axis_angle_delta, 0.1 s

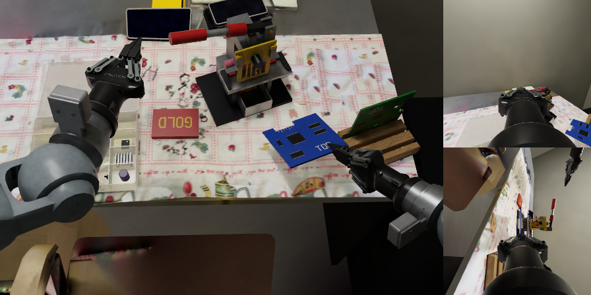R 510 -237 105, 76 52 -38, 38 12 92, 4. L 622 116 315, 94 -30 -17, -30 -95 0, 2. Camera 111 13 876, 47 -3 -88, -7 -100 0

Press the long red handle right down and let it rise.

right position: -1.6 -1.4 1.7; rotation: -0.30 0.94 -0.15 4.4; gripper: 0.0
left position: 0.0 0.0 0.0; gripper: 0.3
